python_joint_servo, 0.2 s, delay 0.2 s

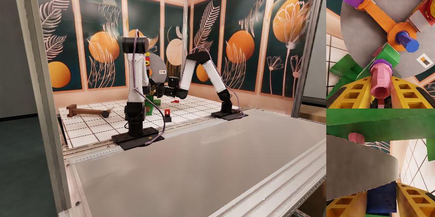R joints 45 122 44 83 20 92, 403 -2 139, 92 39 8, 5 8 -100, 36. L joints -37 96 27 69 -3 -42, 353 53 183, 84 -55 1, -41 -62 67, 22. Camera -667 608 328, 80 -54 -26, -55 -83 0
right.servo_j([0.784, 2.125, 0.771, 1.441, 0.355, 1.601])
right.gripper.move(0.036)
left.servo_j([-0.646, 1.667, 0.477, 1.200, -0.061, -0.738])
left.gripper.move(0.022)

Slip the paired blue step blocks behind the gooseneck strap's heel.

right.gripper.move(0.025)
left.servo_j([-0.649, 1.679, 0.484, 1.208, -0.065, -0.343])
left.gripper.move(0.012)
